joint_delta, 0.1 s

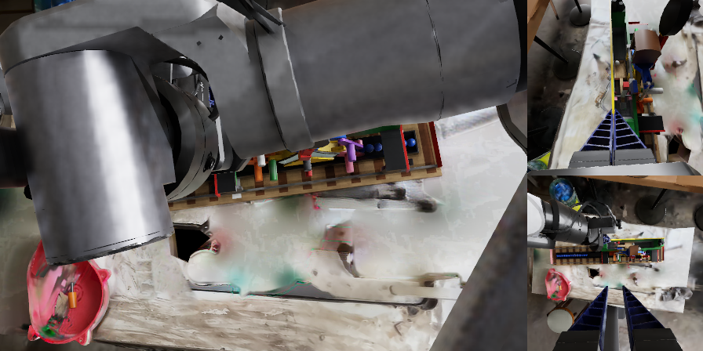R joints -100 -53 68 -131 -83 89 6, 308 -60 355, 34 5 -94, 12 -99 -1, 28. L joints -77 32 -92 -58 -59 -35 -31, 453 -18 117, 8 -57 -82, -99 -13 -1, 4. Camera 142 -205 855, 26 17 -95, 3 -99 -17

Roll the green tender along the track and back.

R500500500500500500500501 L492466500530501494494496
